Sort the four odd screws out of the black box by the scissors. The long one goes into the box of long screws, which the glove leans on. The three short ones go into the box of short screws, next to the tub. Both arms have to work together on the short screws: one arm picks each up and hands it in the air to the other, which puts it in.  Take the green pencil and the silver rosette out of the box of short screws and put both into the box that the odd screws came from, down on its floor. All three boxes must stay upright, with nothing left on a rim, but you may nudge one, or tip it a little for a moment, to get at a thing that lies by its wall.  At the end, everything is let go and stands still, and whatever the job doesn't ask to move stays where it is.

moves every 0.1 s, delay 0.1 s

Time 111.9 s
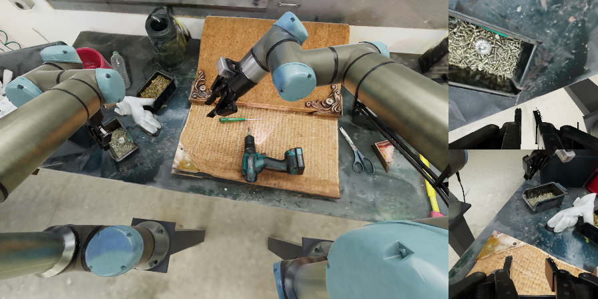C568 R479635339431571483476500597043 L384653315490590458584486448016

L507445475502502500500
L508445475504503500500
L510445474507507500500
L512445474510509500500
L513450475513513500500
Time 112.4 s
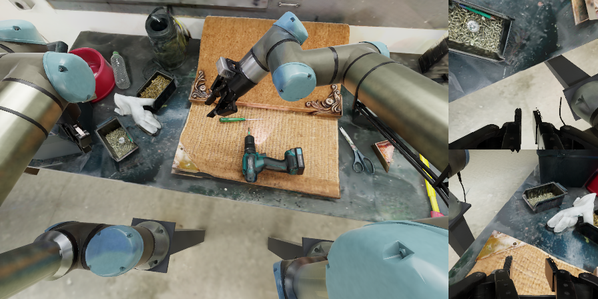C568 R479635339431571483476500597043 L388628303487593466581490442016

L513453477514514499500
L513460480515515499500
L513464481515515499500
L513467483515515500500
L513469483514515500500
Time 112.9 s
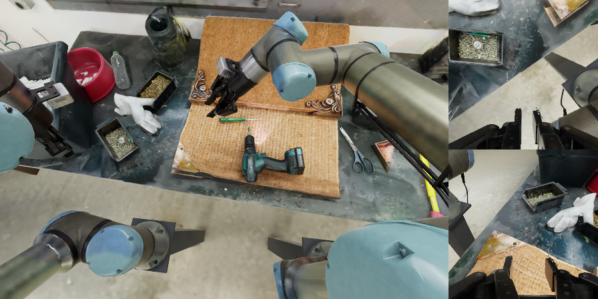C568 R479635339431571483476500597043 L394609294483598492565505424016

L513469484515515500500
L513468484515515499500
L511472487513513500500
L509477489511510500500
L505488494506506500500
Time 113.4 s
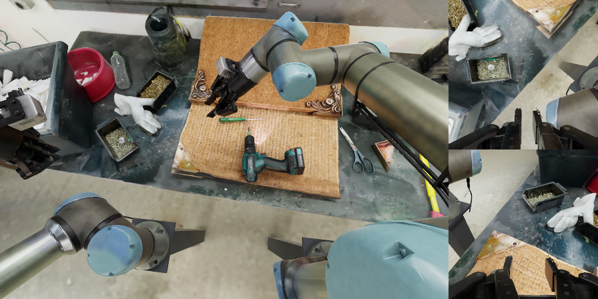C568 R479635339431571483476500597043 L400596287484597516548522415016

L502495497503502499500
hold
hold
hold
hold
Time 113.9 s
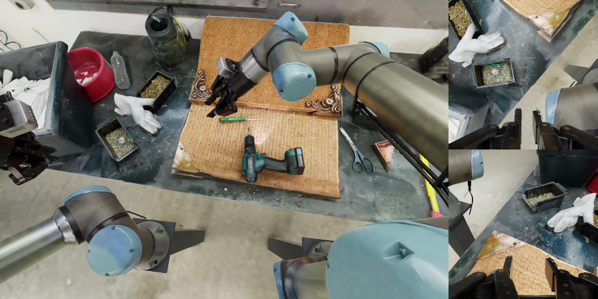C568 R479635339431571483476500597043 L400595287485597519546524415016

R499499501
R498499503502498500500
R495498508504495500500
R492497512506492500500
R489496516507489500500
R486496519509487500500
R482496523512484499500
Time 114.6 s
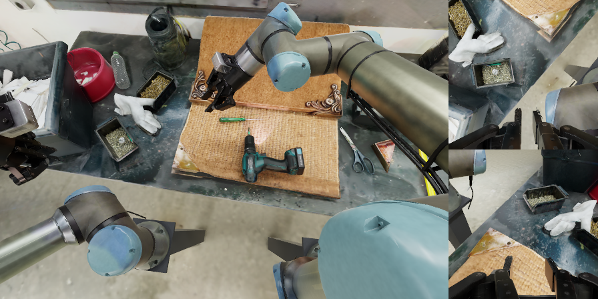C568 R475633345433572481464491593043 L400595287485597519546524415016

R479496525513483500500
R476496527515480500500
R473496528515478500500
R469497530517476500500
R466499529517474501500
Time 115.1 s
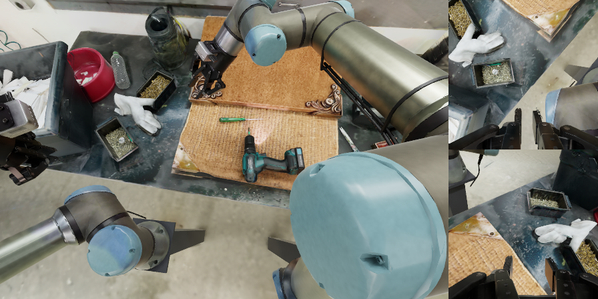C568 R464631358440577479438472573043 L400595287485597519546524415016

R463501528518472501500
R460502527518471501500
R457503525519470501500
R455505522519468502500
R453507518519467502500
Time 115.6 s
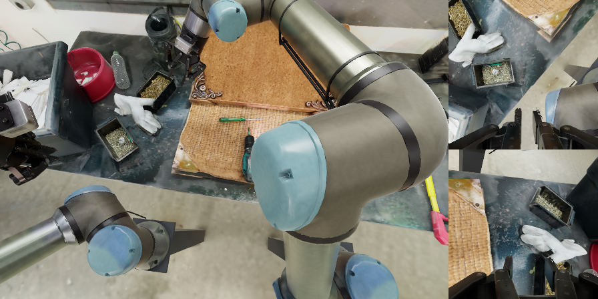C568 R446632370449583476415455527043 L400595287485597519546524415016

R451510515519466502500
R450512511519466502500
R450514507518464502500
R450515502518464502500
R451517497517464502500
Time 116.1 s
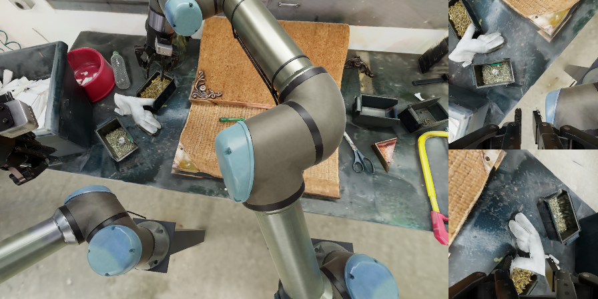C568 R424637376459588476419453465043 L400595287485597519546524415016

R452519492517464502500
R454520488516464502500
R456521483516464502500
R459522479515465502500
R462523476514466501500
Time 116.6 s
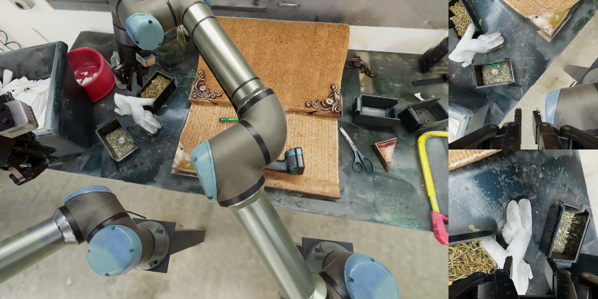C568 R404646370469593479455467417043 L400595287485597519546524415016

R465523474513467501500
R469522472512468501500
R473522470511469501500
R476521469511471501500
R480520468510473501500
